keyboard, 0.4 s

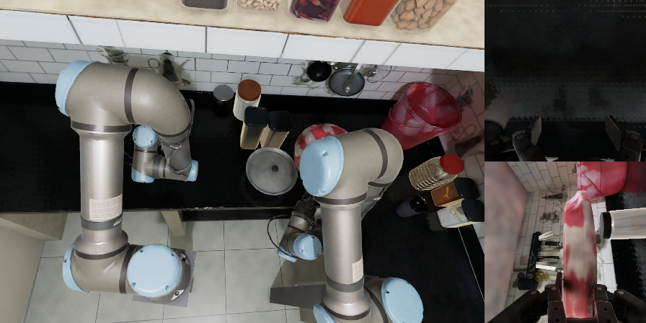R 420 904 395, 44 -17 88, 2 98 18, 33. L -230 1046 607, -5 88 46, -99 0 -11, 88. Camera 1173, 12 89 44, 99 -13 0

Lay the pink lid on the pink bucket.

R> d112 r31 w27 k2 e14 l1 x33 L> x1
